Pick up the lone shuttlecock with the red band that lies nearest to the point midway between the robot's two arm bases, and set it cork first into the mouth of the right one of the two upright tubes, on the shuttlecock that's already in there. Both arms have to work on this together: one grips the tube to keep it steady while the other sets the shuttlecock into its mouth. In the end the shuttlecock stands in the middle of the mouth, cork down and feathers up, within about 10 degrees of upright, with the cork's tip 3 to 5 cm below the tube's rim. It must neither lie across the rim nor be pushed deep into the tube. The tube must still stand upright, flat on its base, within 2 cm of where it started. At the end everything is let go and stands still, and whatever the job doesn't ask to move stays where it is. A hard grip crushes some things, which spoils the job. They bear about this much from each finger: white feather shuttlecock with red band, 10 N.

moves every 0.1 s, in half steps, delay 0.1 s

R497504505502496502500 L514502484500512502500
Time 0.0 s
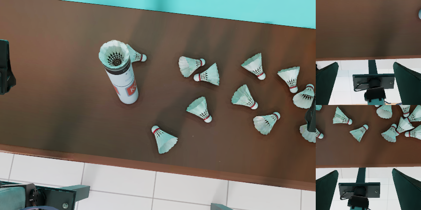C578 R592664278506588548599500489087 L418667301508589544599499485087

R491508509507494503500 L529504465499524506500
R479518523515484506500 L562510430500552512500
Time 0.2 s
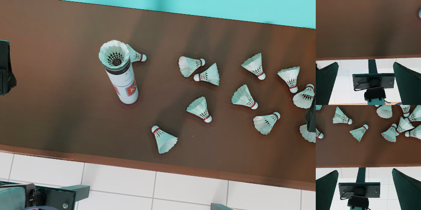C578 R592665278505588547599500489087 L419668300508590543599499484087

R466520531526474508500 L588508400500574516500
R451524536532464513500 L603516390501588520500
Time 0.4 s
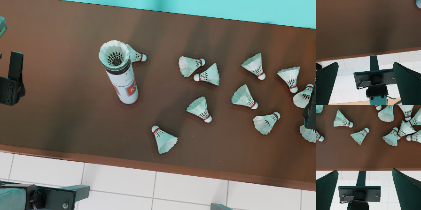C578 R592668281504586550600501491087 L426670294512591540595501469087

R439526537537456517500 L606526395503592522500
R429530541539452518500 L610542409499592522495
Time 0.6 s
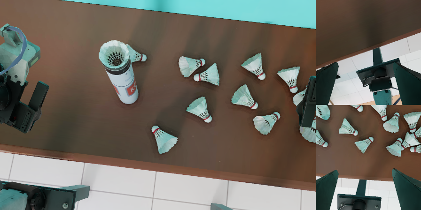C578 R590671285498581558600504498087 L436671284519592535584504445087

R421532540539448518500 L612550421499588522495
R416528537539446518500 L616558440501586522500
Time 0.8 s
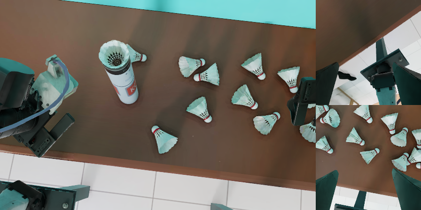C578 R586674289489574566599507509087 L447675276522593528565507424084

R410526536539446520500 L618564448503586522500
R408524532539446520500 L620574464502586524500
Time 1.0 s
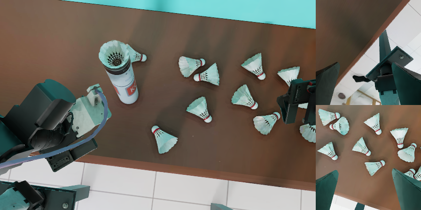C578 R581678293478566572597509521087 L458680270525594522543510410083

R405524528537444521500 L621582474500588524500
R402520523537444519500 L622586488500590524500
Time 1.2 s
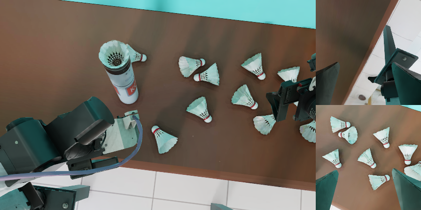C578 R576681298467556576594510533087 L469686267524596516520511403083

R402520521537446519500 L622590492499596522500
R401520517537446519500 L622590502499598520500
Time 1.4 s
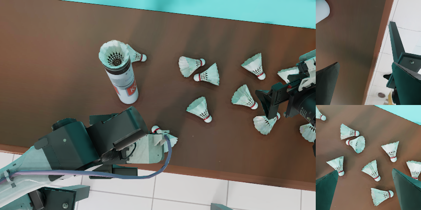C578 R570683302456546577589509545087 L479695266519598510496511401083

R403522514535446519500 L629584511496602517500
R408528508527450520500 L636578520496604513500
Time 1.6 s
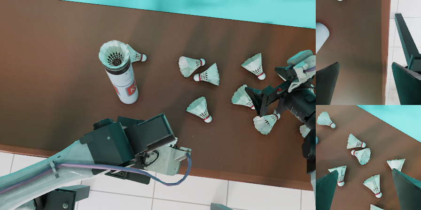C578 R564684305445534577582504557087 L488704266512599504471508404083

R413530503519454519500 L639578526495606509500
R430524494511464517500 L614562521495588505500
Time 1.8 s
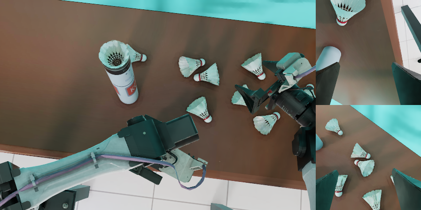C578 R558686308436524573575499566087 L498712268506600500448503414083

R448516490504472514500 L589544517494572501500
R466508487499482510500 L558514508495546497500
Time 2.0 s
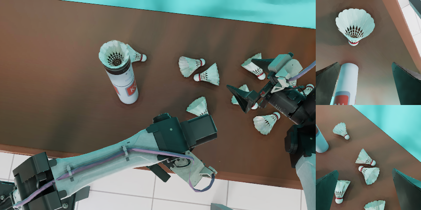C578 R554688309430519568569499572087 L506719270502600498432499427083

R476504487499488506500 L538496500497530494500
R480504489499490504500 L523490494497516494500
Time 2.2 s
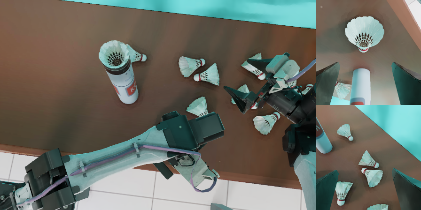C578 R552688308427517566567500574087 L509721272501600497424499435083

R484502490498492502500 L519492493497510494500
R485502492498492502500 L517494491497508494500
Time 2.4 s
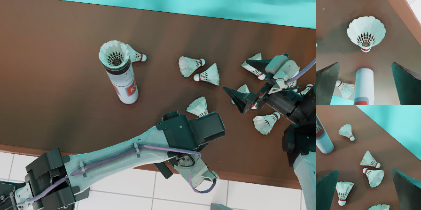C578 R552689308427517566567500574087 L510721272502600497422500437083

R485502494498494502500 L517494491497506496500
R489502496 L515496492497504496500
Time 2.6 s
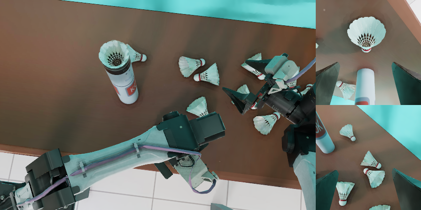C578 R551688308426517565566500575087 L510720272502600497421500438083

R493502497 L507498495
L502502498
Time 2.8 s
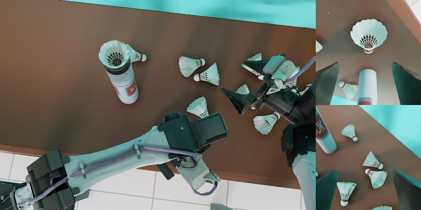C578 R550689307425517564565501576087 L512720271504600497421501439083

hold
hold
